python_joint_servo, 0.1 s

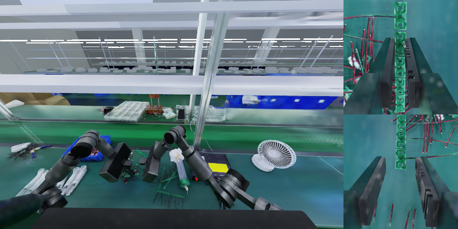R joints 151 -120 -118 -57 32 99 -36, 410 156 90, 2 47 -88, 100 -3 0, 22. L joints -117 -70 132 -129 -53 111 22, 412 226 65, -2 -34 -94, -100 3 1, 8. Torso joints 533. Base. Camera 138 2 638, 84 1 -54, 1 -100 0
right.servo_j([2.636, -2.098, -2.062, -0.997, 0.559, 1.726, -0.624])
right.gripper.move(0.022)
left.servo_j([-2.044, -1.221, 2.295, -2.245, -0.925, 1.940, 0.388])
left.gripper.move(0.008)
torso.move(0.533)
base.move(0.000, 0.000, 0.000)

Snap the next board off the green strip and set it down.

right.servo_j([2.630, -2.102, -2.061, -0.976, 0.559, 1.708, -0.626])
right.gripper.move(0.017)
left.gripper.move(0.000)
